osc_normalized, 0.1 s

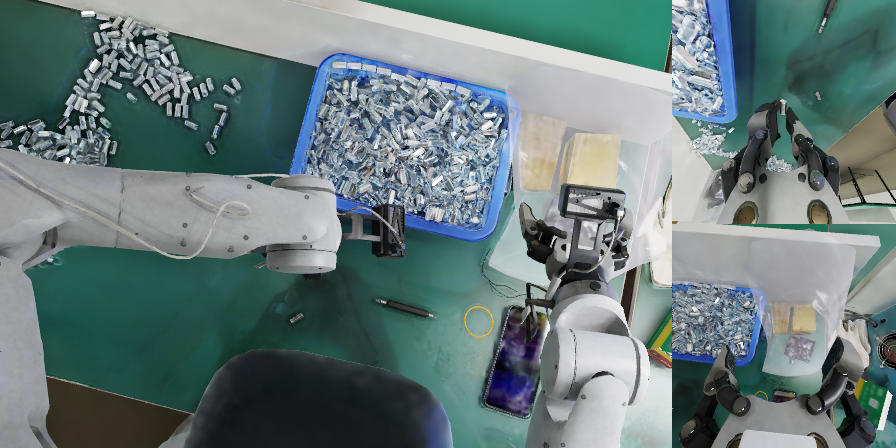R 464 -247 213, 83 11 -54, 13 -99 0, 121. L 346 62 116, 5 -4 -100, -97 -25 -4, 6. Camera 183 -5 1266, 18 4 -98, 24 -97 0

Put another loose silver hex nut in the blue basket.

[0.000, 0.000, 0.000, 0.000, 0.000, 0.000, -1.00, 0.072, -0.031, 0.030, -0.012, -0.004, 0.005, 1.00]
